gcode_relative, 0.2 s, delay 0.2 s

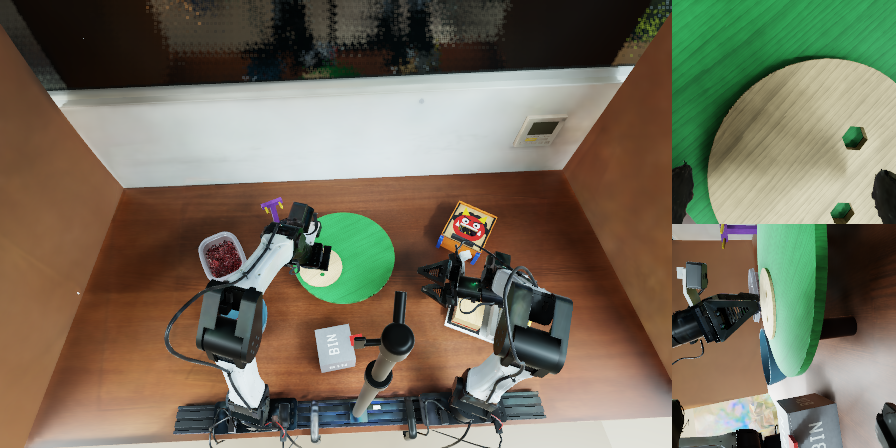R 292 -188 132, 35 89 -27, -11 -25 -96, 89. L 375 112 107, 25 -19 -95, -21 -97 14, 91. Camera -106 41 1012, 55 0 -83, -3 -100 -2

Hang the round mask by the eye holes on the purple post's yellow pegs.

T1 G91 G1 X0.0 Y0.0 Z0.0 A0.0 B0.0 C0.0 S90.2
T2 G91 G1 X-0.1 Y0.1 Z0.5 A0.0 B0.0 C0.0 S90.2
